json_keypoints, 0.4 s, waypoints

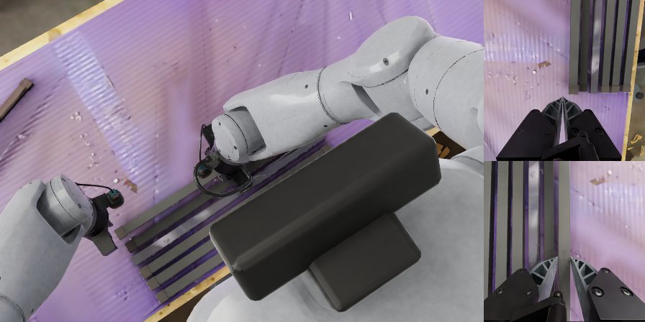R 261 -17 37, 5 26 -97, 100 1 6, 20. L 283 223 84, 1 -9 -100, -100 -3 0, 0. Camera 59 53 1147, 17 -11 -98, -54 -84 0
{"right": {"points": [254.9, -47.8, 153.2, 241.4, -17.5, 36.2, 280.9, -17.0, 38.5]}, "left": {"points": [282.0, 234.0, 204.0, 272.9, 223.1, 84.4, 292.9, 223.7, 84.5]}}

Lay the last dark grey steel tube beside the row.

{"right": {"points": [255.9, -45.7, 153.3, 252.3, -15.1, 36.9, 272.2, -14.6, 38.1]}, "left": {"points": [282.1, 234.0, 204.0, 272.8, 223.1, 84.4, 292.8, 223.7, 84.5]}}
